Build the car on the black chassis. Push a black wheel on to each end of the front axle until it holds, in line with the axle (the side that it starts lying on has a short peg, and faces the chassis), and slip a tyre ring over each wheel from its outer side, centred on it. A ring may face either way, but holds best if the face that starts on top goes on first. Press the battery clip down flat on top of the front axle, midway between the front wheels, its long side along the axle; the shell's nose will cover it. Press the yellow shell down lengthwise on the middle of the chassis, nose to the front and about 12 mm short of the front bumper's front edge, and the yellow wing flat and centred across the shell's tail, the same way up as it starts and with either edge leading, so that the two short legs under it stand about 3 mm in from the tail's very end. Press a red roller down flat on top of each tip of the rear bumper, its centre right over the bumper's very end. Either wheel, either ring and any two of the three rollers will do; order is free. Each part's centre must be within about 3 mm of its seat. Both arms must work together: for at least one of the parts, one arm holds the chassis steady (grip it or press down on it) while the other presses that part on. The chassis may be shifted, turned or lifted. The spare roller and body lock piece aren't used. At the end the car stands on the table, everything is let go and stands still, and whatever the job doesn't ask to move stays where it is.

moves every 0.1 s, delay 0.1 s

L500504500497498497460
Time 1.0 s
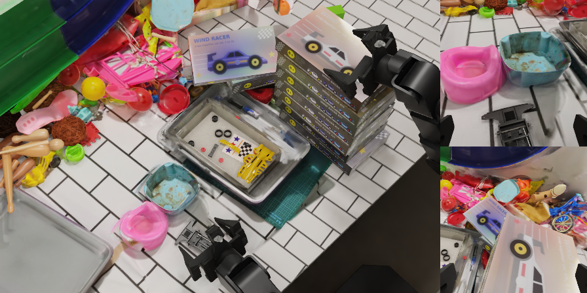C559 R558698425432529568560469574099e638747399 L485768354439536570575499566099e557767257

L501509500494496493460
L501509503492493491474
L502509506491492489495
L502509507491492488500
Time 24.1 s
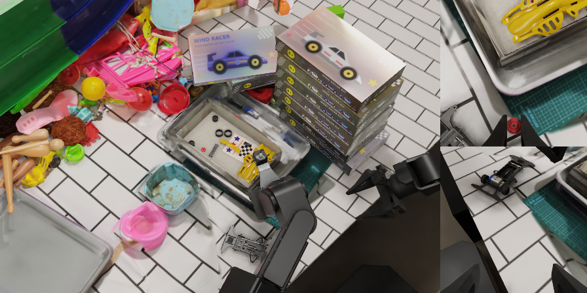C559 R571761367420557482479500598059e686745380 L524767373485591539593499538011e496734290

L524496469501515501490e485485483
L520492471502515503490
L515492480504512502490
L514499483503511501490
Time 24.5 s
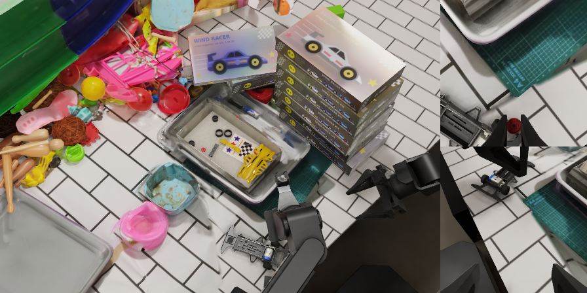C559 R571761367420557482479500598059e686745380 L533769361492591541598499520011e493731282

L514506481500509501490e494492490
L508503486500506501490e492490496
L504502494500506501490
L497499502502504501490
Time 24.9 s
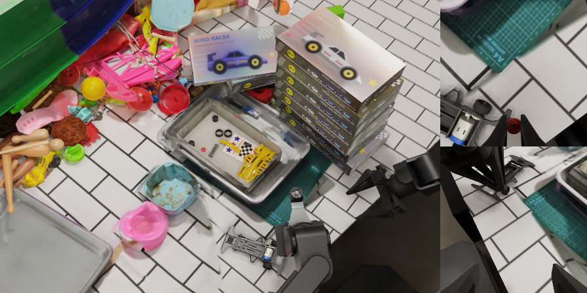C559 R571761367420557482479500598059e686745380 L539773354497591541600499510011e492731278

L495501502502502502490
L494503500501501502490
L496504500
L496503499500501501490
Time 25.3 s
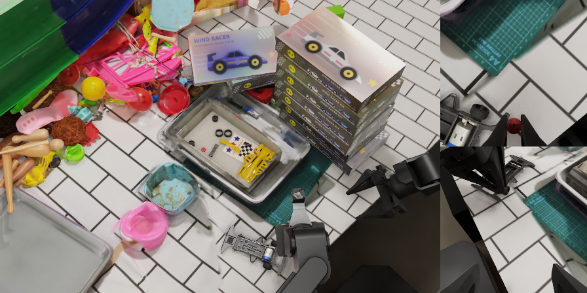C559 R571761367420557482479500598059e686745380 L539774355498590543600499506011e492730277

L497504499
L496505499
L496506499
L497503499
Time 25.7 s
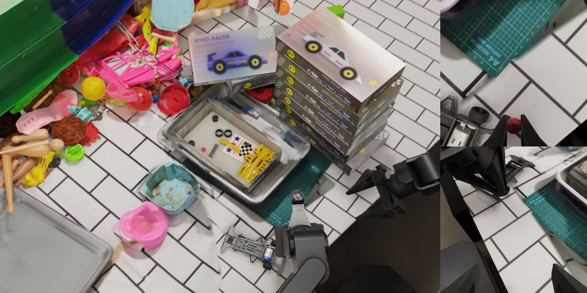C559 R571761367420557482479500598059e686745380 L539776355498590543600499506011e492731276

L497500499
L497498500
L497498500
L497498500
L497498500
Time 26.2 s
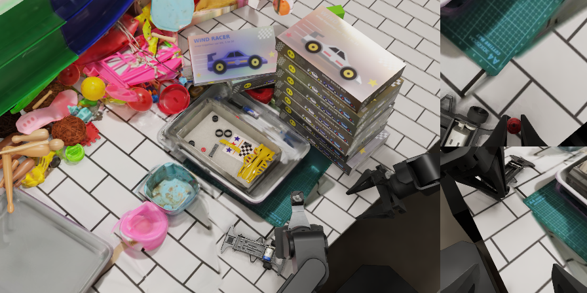C559 R571761367420557482479500598059e686745380 L539777355498590543600499506011e492731276

L497498501
L499498501
L499498501
L499498502
L499498502
L499498501
L499498502
L499499501
hold
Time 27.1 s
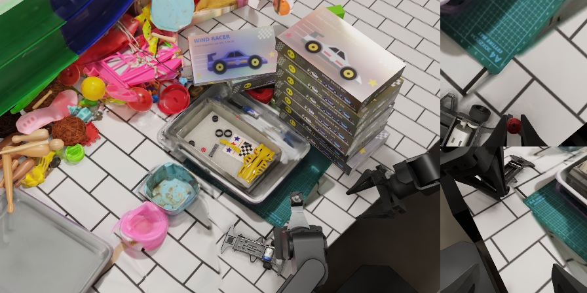C559 R571761367420557482478500598059e686745380 L538777354498590543600499506011e492731276

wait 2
L499502500
L499505499
L499507498
L499510497
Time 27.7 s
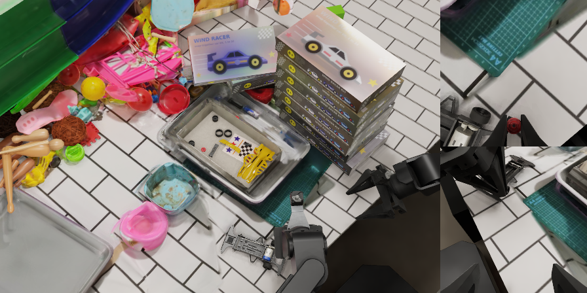C559 R571761367420557482478500598059e686745380 L538777355498590544600500505011e492731276

L501512496
L501513496
L502511495
L503510494
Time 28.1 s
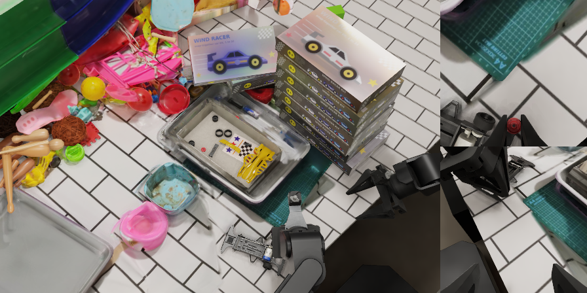C559 R571761367420557482478500598059e686745380 L537779356497589545600501505011e492731276

L504508494
L504508494
L504508494
L504508494
L503506496
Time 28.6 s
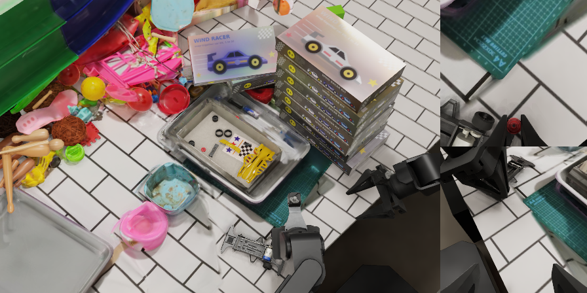C559 R571761367420557482478500598059e686745380 L538780355498590544600500505011e492731275

L502502498
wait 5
L500501500
L501502500
L500504500
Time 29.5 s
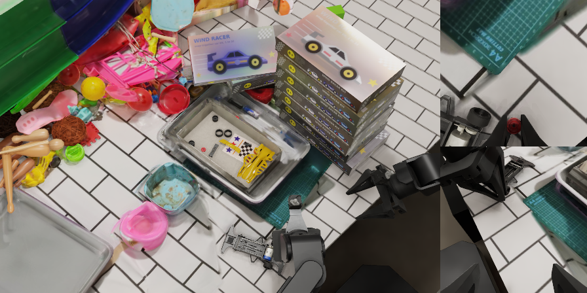C559 R571761367420557482478500598059e686745380 L538781354498590543600500505011e493732275

L500505500
L499505501
L500505500
L500503500
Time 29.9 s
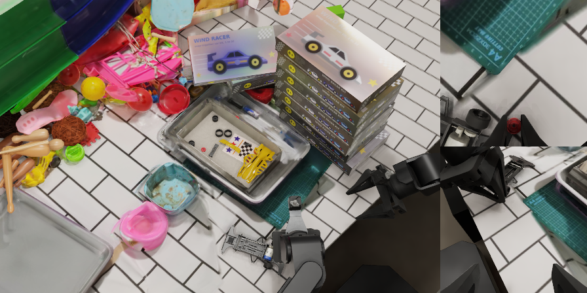C559 R571761367420557482478500598059e686745380 L538782354498590543600500506011e493732275

hold
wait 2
L500500501500501500515
L500500501500501500515
L499500501500500500513
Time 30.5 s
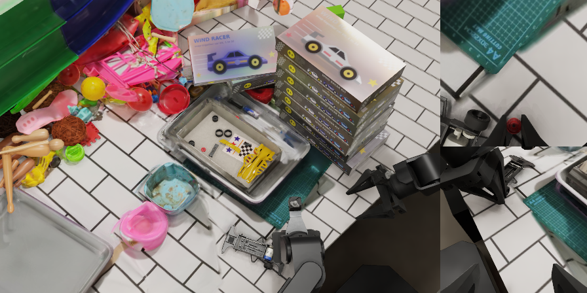C559 R571761367420557482478500598059e686745380 L538783354498590543600500505017e493732274

hold
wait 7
L500498501
L500496500
L500492500
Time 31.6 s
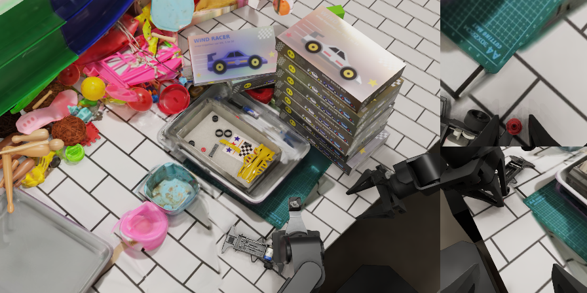C559 R571761367420557482478500598059e686745380 L538783354498591542600500505024e493732275

L500488501
L500480503
L499475504
L497465507503498501500
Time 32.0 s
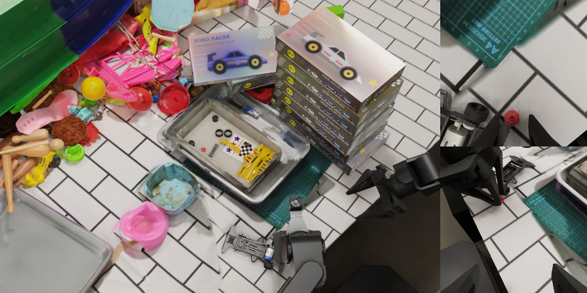C559 R571761367420557482478500598059e686745380 L539781353499592540600499505024e493731275

L494458509503496501500
L488461522506493502500
L482470531506491502500
L483479532504491501500
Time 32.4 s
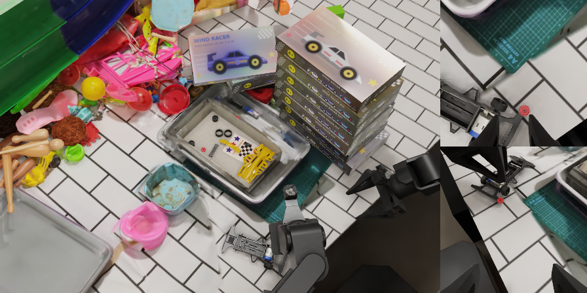C559 R571761367420557482478500598059e686745380 L534770356494591541599501514024e490728279

L477487533503489502500
L475493533502488502500e498490526
L475497535502488501500e499490527
L481495527502493502500
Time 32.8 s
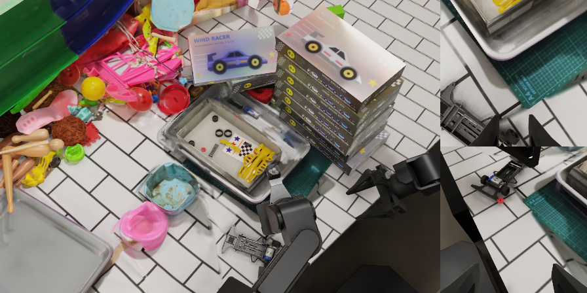C559 R571761367420557482478500598059e686745380 L526766367487590541596501529024e490726287

L482498523501492501500
L479497527501490501500
L475494535502488502500
L481493527502492502500
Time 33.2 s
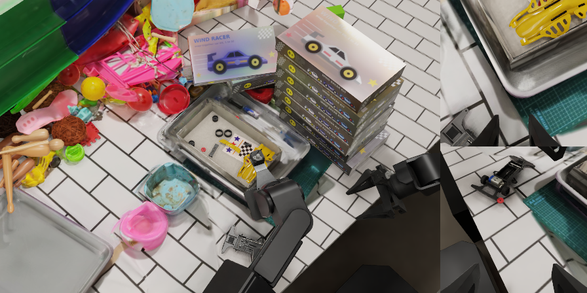C559 R571761367420557482478500598059e686745380 L519767376481590540592502540024e491724294

L481495525502492501500e501490520
L478496528502490501500e502490523
L473492535502488503500
L484495526502492502500
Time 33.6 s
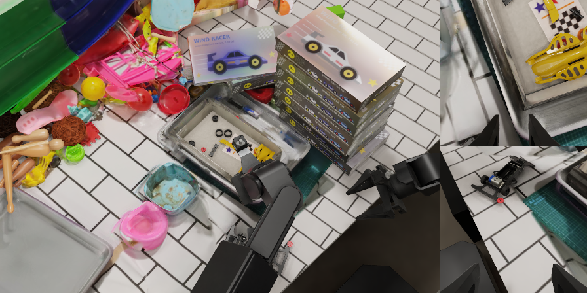C559 R571761367420557482478500598059e686745380 L511767385475589538586502552024e492722301

L482496524502492501500
L477496527501490501500
L473493534502487501500
L482492527502491501500
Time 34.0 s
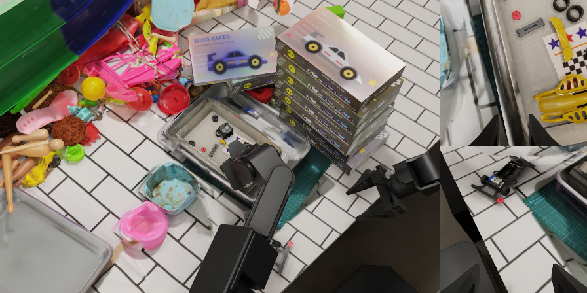C559 R571761367420557482478500598059e686745380 L502767396468588535577503563024e496721310

L482495524501491501500
L477497526501490501500
L475494534502488501500
L482492525502491501500
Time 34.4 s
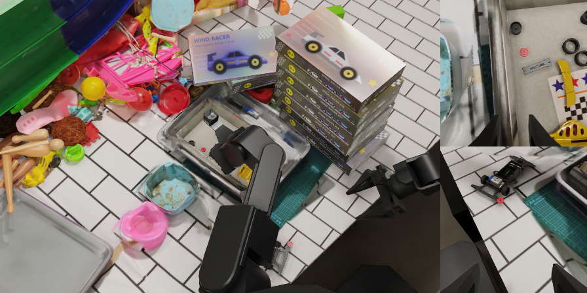C559 R571761367420557482478500598059e686745380 L496767404464588532570503571024e500720318

L483497522501491501500
L481502522501491501500
L482502523500491500500
L488497518500494500500
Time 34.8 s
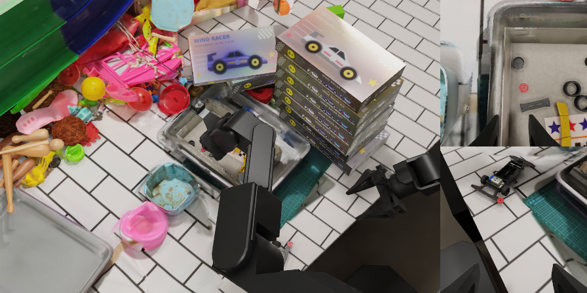C559 R571761367420557482478500598059e686745380 L489768412459587529561503579024e505718326

L490501511500494500500
L492506507501495500500
L497508507501496500500
L500507506
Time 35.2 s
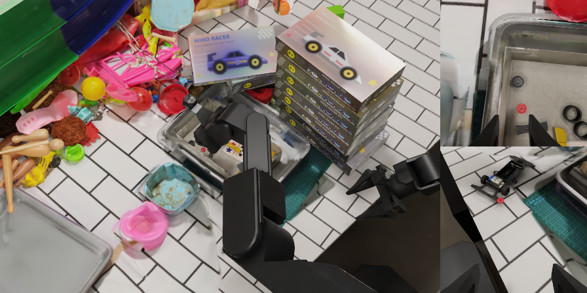C559 R571761367420557482478500598059e686745380 L485770416456586526556503583024e509717332

L502507505500498499500
L501504503
L502505502
L503506503
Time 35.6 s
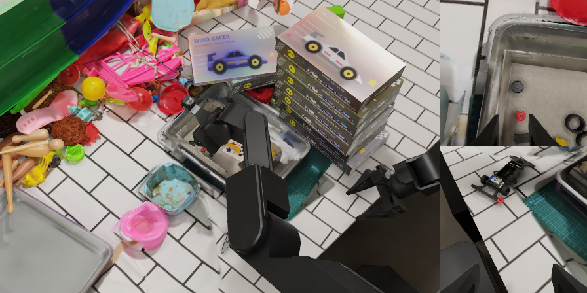C559 R571761367420557482478500598059e686745380 L483772417455586525554503584024e512717334

L504507503
L506505503
L506503502
L505502501
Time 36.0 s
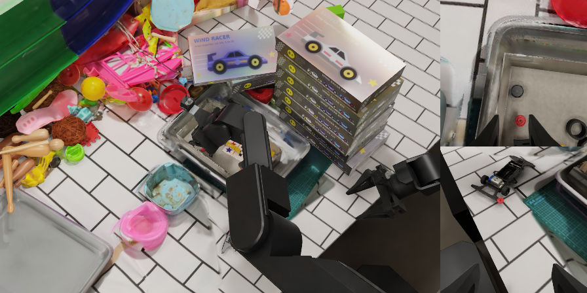C559 R571761367420557482478500598059e686745380 L483773418455586525553503584024e512717335

L506502501
L505502502
L505502502
L505503501
L502503499
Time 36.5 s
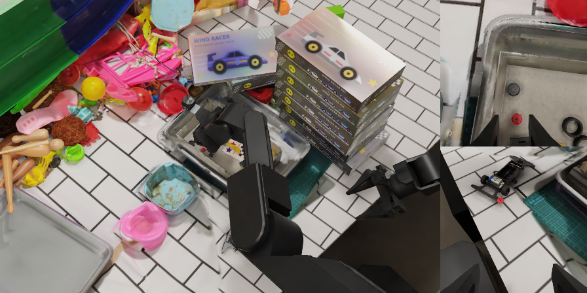C559 R571761367420557482478500598059e686745380 L484773418456586526554503584024e513717335

L500502499
hold
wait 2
L500503499
L501506499
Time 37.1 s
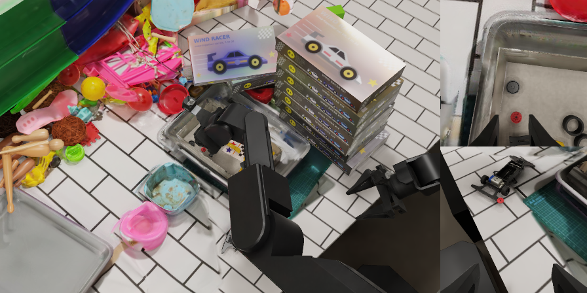C559 R571761367420557482478500598059e686745380 L484774418456586526554503584024e513718335

L503514499
L504518499
L505518498
L502514498
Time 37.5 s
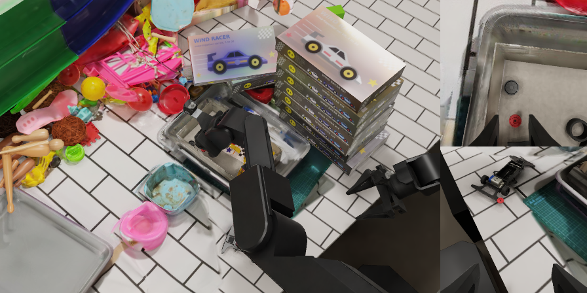C559 R571761367420557482478500598059e686745380 L485779418456586526554502584024e515719335

L500510499
L500509499
L502509500
L502510499
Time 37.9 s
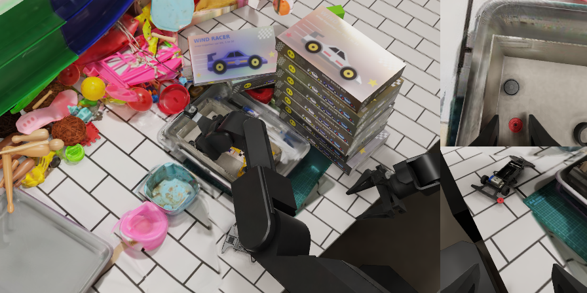C559 R571761367420557482478500598059e686745380 L485782418456586526554502584024e516720336

L502510498
L501507498
L501504499
hold
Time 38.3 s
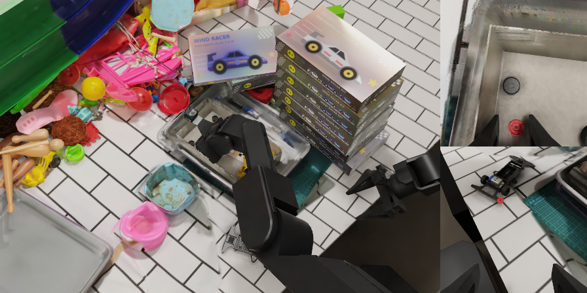C559 R571761367420557482478500598059e686745380 L485785418456586525554503584024e517720336

hold
hold
L501500500500500499476
L501500500500500499476
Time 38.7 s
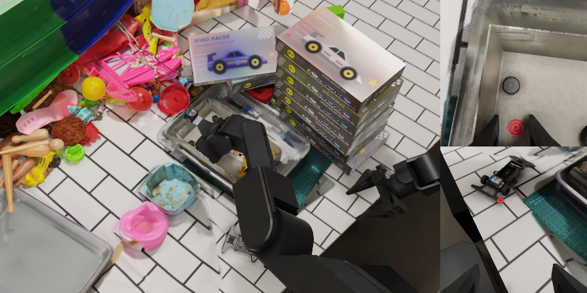C559 R571761367420557482478500598059e686745380 L485785418456586526554502584012e517720337

L500500500500500500488
L499500500500500500489
L499500500500500500489
L499500500500500500489
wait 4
L499498500
L498497501
L497495503
L496493504
L496491503
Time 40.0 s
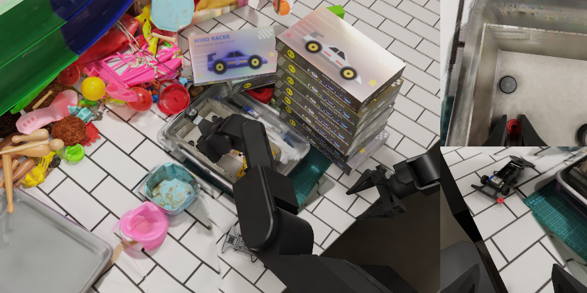C559 R571761367420557482478500598059e686745380 L485785418457586525554502584011e518720337

L496488503
L496482503
L496475504
L497464506502502503490
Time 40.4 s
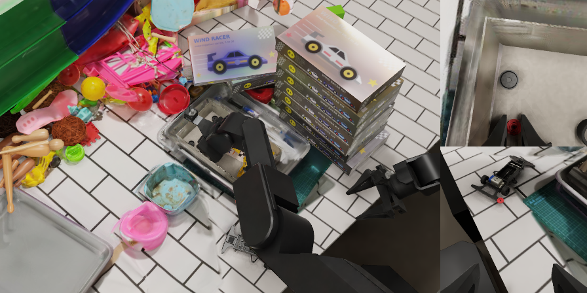C559 R571761367420557482478500598059e686745380 L487784418459588523553502585011e517719337

L493456502502502504490
L498453491504506504490
L507454480504510504490
L515470473504512504490
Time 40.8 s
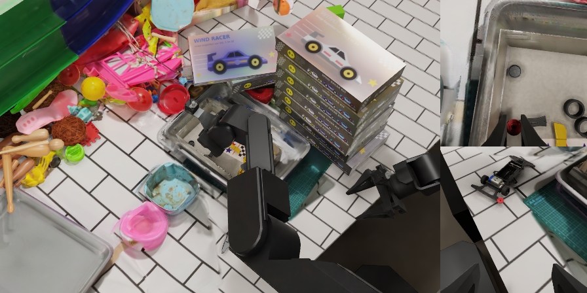C559 R571761367420557482478500598059e686745380 L487772414460588524555502584011e510718332

L522486472503512503490
L528498470502511500490
L525499468501510500490
L520496466502510501490
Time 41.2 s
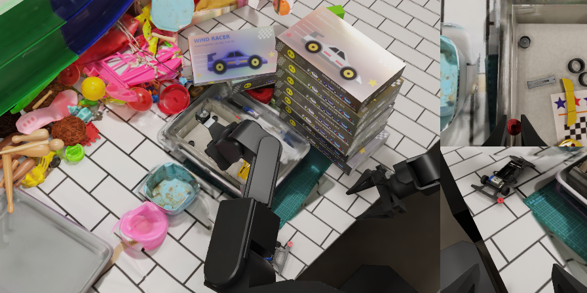C559 R571761367420557482478500598059e686745380 L494767403462587530564501577011e500721318

L519496466502510502490
L522499465501509501490
L523499465501509501490
L523498466501510500490
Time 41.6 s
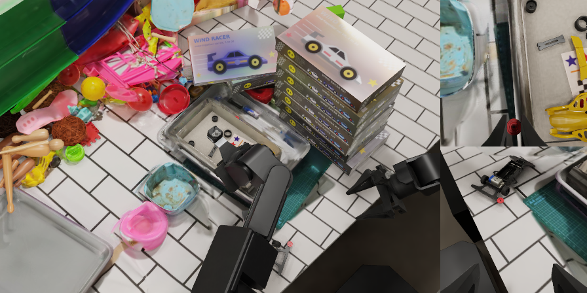C559 R571761367420557482478500598059e686745380 L500766390465587535572501570011e495723306

L522498464501510500490
L521498463501509501490
L523499463500509500490
L524499464500509500490
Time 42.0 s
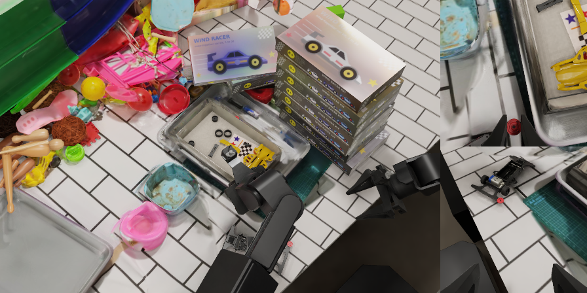C559 R571761367420557482478500598059e686745380 L507766377468587539579501562011e491724296

L522498463501509500490
L522499462501509500490
L522499461501509500490
L524499463500509499490
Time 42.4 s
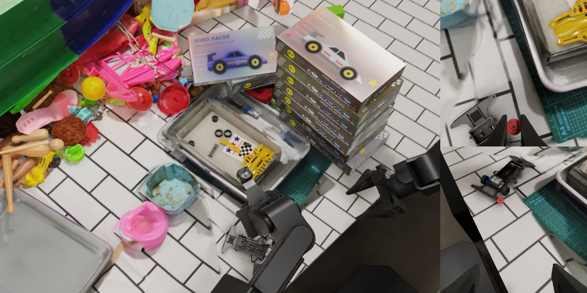C559 R571761367420557482478500598059e686745380 L514767365472586542585501553011e489725286

L523498463500509499490
L522498462501509499490
L522499461501508499490
L522499461500508499490
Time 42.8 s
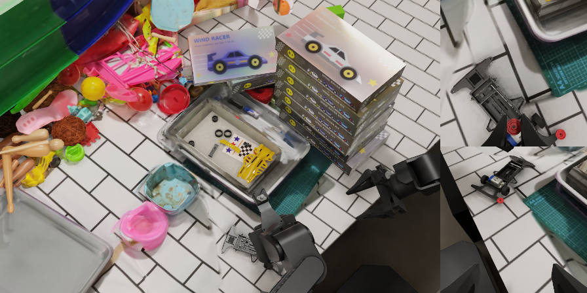C559 R571761367420557482478500598059e686745380 L522767352477586545590500545011e489725276

L521504466500508499490
L517507471500507500490e506506470
L514510474499506499490e507507472
L510507482499503498490
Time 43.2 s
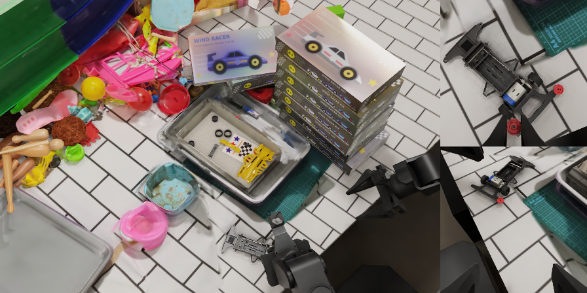C559 R571761367420557482478500598059e686745380 L528770341481586548594501535011e490727267

L502504490500501500490
L502505495502502500490
L503509493
L499509491499500500490
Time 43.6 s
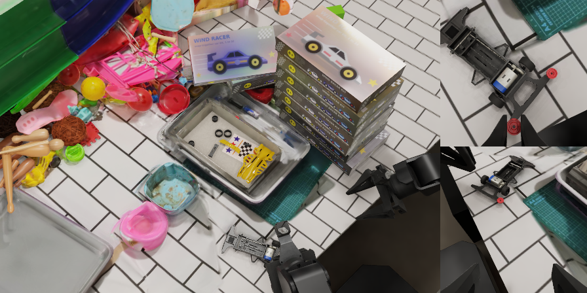C559 R571761367420557482478500598059e686745380 L531774338485586549595499532011e491728262

L498507495
L498505494
L498506494
L498506496
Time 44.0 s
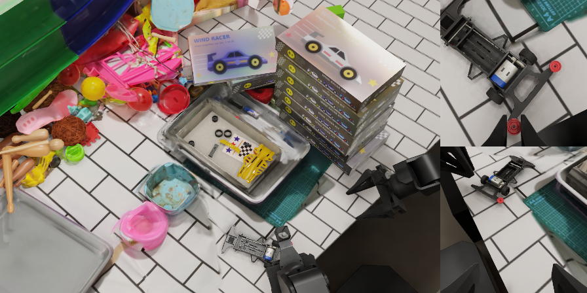C559 R571761367420557482478500598059e686745380 L531776338485586549595499531011e492729260

L497506495
L498504495
L498501496
L498499497
